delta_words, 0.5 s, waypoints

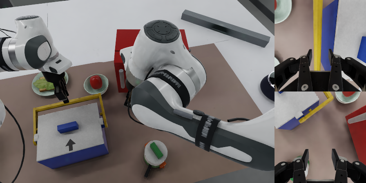R -22 548 333, -21 97 14, 33 -6 94, 50. L -310 657 403, 7 97 -24, 29 -25 -93, 43. Camera 834, 0 83 55, 100 0 0

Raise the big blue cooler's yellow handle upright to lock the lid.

R right 16 up 2 away 2 tipaway 1 cw 2 close 1 L left 1 down 11 away 2 cw 1 close 1
